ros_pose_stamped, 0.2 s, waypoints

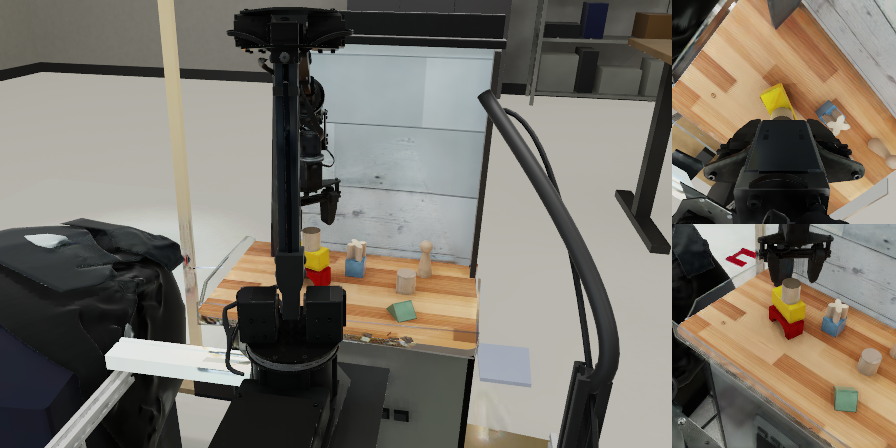R 312 50 107, 2 0 -100, 68 -73 1, 48. Camera -488 -131 451, 90 16 -39, 18 -98 1
pose: {position: {x: 0.3117, y: 0.0499, z: 0.1069}, orientation: {x: 0.930, y: 0.368, z: 0.009, w: 0.002}}
gripper: {position: 0.0483}

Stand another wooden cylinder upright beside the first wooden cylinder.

pose: {position: {x: 0.3128, y: 0.0500, z: 0.1002}, orientation: {x: 0.930, y: 0.369, z: 0.011, w: 0.002}}
gripper: {position: 0.0493}
